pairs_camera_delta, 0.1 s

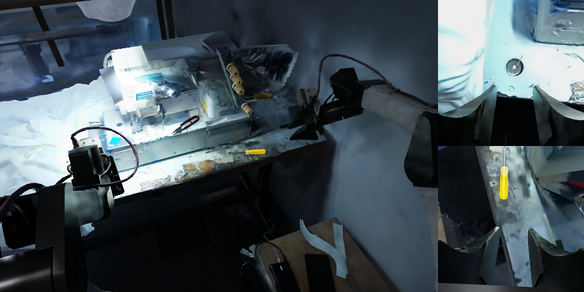R 223 -44 846, -88 28 39, -5 -86 50, 36. L -311 108 750, -34 -15 93, 91 -29 29, 45. Camera 664, 0 -70 -71

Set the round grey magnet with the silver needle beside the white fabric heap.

R: position x=+0 y=+0 z=+0 rotation rx=+0.1 ry=+0.0 rz=+0.0 grip=+1 | L: position x=-1 y=-4 z=-1 rotation rx=+0.6 ry=+0.2 rz=-0.2 grip=+1
